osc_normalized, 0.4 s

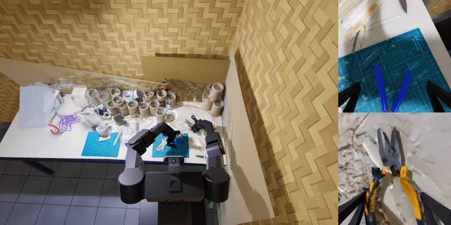R 608 -208 16, 38 33 -87, 66 -75 0, 82. L 435 -48 62, -22 -52 -83, -92 39 0, 98. Camera -193 19 1435, 56 0 -83, -1 -100 -1

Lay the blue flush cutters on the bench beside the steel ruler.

[0.000, 0.000, 0.000, 0.000, 0.000, 0.000, 0.18, -0.001, 0.000, -0.003, 0.000, 0.000, 0.000, -0.98]
